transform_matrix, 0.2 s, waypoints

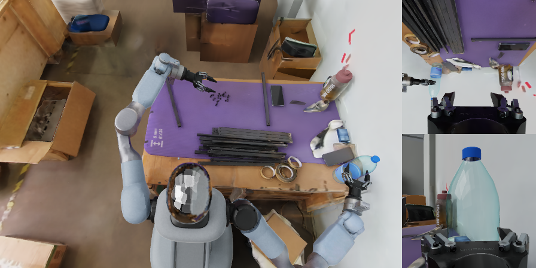R 272 -847 193, 93 -37 1, -37 -93 4, 87. L 637 -89 337, -9 -92 -37, 99 -10 0, 67. Camera -109 -27 1234, 45 0 -89, 4 -100 2
right matrix: 0.008 -0.374 0.927 0.272 0.036 -0.927 -0.374 -0.847 0.999 0.036 0.006 0.193; gripper: 0.087
left matrix: 0.034 0.995 -0.095 0.637 0.368 -0.101 -0.924 -0.089 -0.929 -0.003 -0.370 0.337; gripper: 0.067

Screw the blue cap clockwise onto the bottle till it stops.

right matrix: 0.019 -0.370 0.929 0.273 0.036 -0.928 -0.371 -0.847 0.999 0.040 -0.004 0.192; gripper: 0.103
left matrix: 0.028 0.995 -0.091 0.638 0.377 -0.095 -0.921 -0.089 -0.926 -0.009 -0.378 0.337
